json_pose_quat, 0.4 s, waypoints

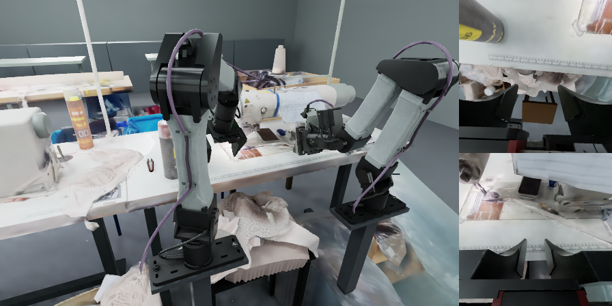R 322 -230 56, 93 -3 -35, -2 -100 2, 38. L 284 98 107, 45 4 -89, 9 -100 0, 86. Camera -394 322 480, 83 -31 -46, -35 -94 0
{"right": {"position": [0.322, -0.230, 0.056], "rotation": [0.015, 0.823, -0.005, 0.568], "gripper": 0.038}, "left": {"position": [0.284, 0.098, 0.107], "rotation": [0.010, -0.972, -0.041, -0.231], "gripper": 0.086}}

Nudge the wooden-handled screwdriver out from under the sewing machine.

{"right": {"position": [0.331, -0.225, 0.060], "rotation": [-0.002, 0.820, 0.002, 0.573], "gripper": 0.039}, "left": {"gripper": 0.087}}
